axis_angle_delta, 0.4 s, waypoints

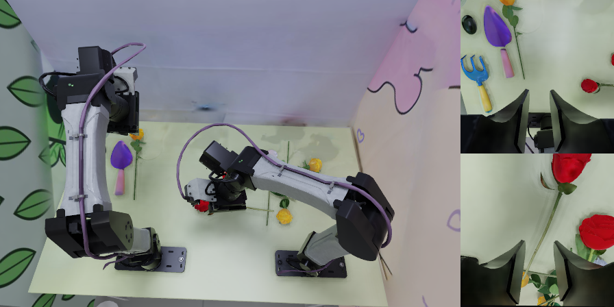R 143 5 95, -4 31 -95, 97 22 3, 36. L 268 269 269, 48 0 -88, 0 -100 0, 26. Camera -157 0 870, 52 1 -86, 3 -100 0

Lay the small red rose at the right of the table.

right position: 0.3 -2.6 -0.6; rotation: 0.07 -0.37 -0.92 25.5; gripper: 3.5
left rotation: 0.12 -0.96 -0.25 0.1; gripper: 2.6
